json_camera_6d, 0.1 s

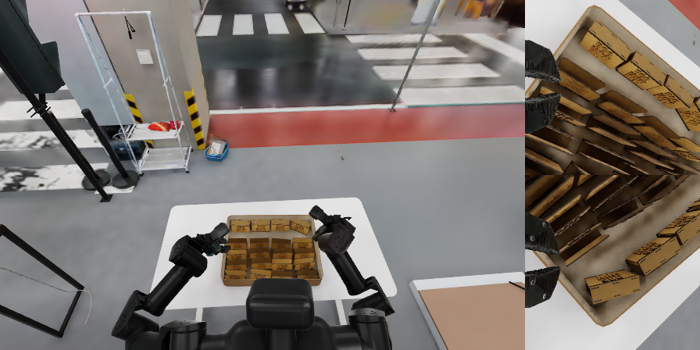R 264 298 1216, -24 38 90, 60 -67 44, 16. L -170 337 1185, 39 25 89, 53 73 -43, 14. Camera 1249, -1 -69 -72
{"right": {"position": [0.264, 0.298, 1.216], "rotation": [-0.761, -0.644, 0.069, 0.604, -0.666, 0.438], "gripper": 0.016}, "left": {"position": [-0.170, 0.337, 1.185], "rotation": [0.752, -0.642, -0.149, 0.533, 0.725, -0.435], "gripper": 0.014}}

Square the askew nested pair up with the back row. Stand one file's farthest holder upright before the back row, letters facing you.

{"right": {"position": [0.253, 0.294, 1.217], "rotation": [-0.853, -0.522, 0.017, 0.465, -0.746, 0.477], "gripper": 0.014}, "left": {"position": [-0.166, 0.326, 1.192], "rotation": [0.835, -0.529, -0.150, 0.418, 0.789, -0.450], "gripper": 0.014}}
